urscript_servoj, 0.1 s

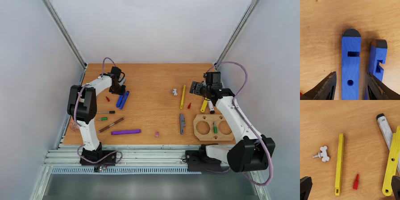R joints 5 72 60 -36 5 17, 355 -295 204, 66 -3 -75, -20 -97 -14, 92. L joints -11 116 83 -41 0 1, 431 217 49, 26 -6 -96, -21 -98 0, 37. Camera -107 4 858, 51 0 -86, 0 -100 0
servoj([0.0820, 1.2623, 1.0438, -0.6220, 0.0891, 0.2938]) # right
rq_move(0) # right
servoj([-0.1964, 2.0289, 1.4450, -0.7195, 0.0074, 0.0104]) # left
rq_move(154) # left

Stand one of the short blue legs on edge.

servoj([-0.1909, 2.0492, 1.4127, -0.6715, 0.0112, 0.0241]) # left
rq_move(155) # left
